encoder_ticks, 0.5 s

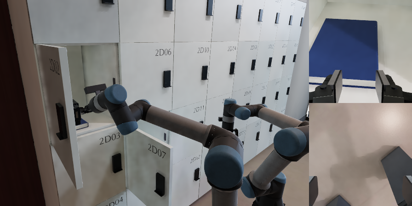R joints -205 -116 116 -88 -89 17, 328 -248 207, -3 4 -100, -67 -74 -1, 85. L joints -153 -84 72 -138 -110 10, 582 599 559, 89 6 -46, 8 -100 1, 35. Camera -333 959 888, 73 -62 -30, -65 -76 0
-283,732,3372,1045,1037,2241,85,307,1090,2868,473,796,2163,35

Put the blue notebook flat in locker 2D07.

-283,732,3372,1045,1037,2241,85,219,1275,2684,500,995,2062,0
